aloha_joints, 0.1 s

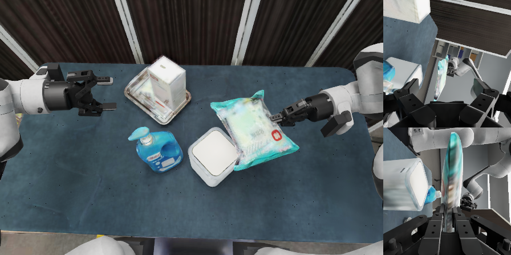R joints -27 20 0 -120 51 68 78, 412 -220 267, -29 95 -8, 3 10 99, 10. L joints 34 -2 -3 -138 -68 85 -11, 446 230 330, 19 -96 -20, 28 -14 95, 85. Camera 121 -3 892, 39 2 -92, 4 -100 -1
[0.589, -0.041, -0.059, -2.403, -1.191, 1.482, -0.195, 1.00, -0.465, 0.353, 0.007, -2.101, 0.895, 1.190, 1.362, 0.12]

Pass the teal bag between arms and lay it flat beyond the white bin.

[0.589, -0.041, -0.059, -2.403, -1.191, 1.482, -0.195, 1.00, -0.507, 0.454, -0.019, -2.001, 0.800, 1.116, 1.311, 0.00]
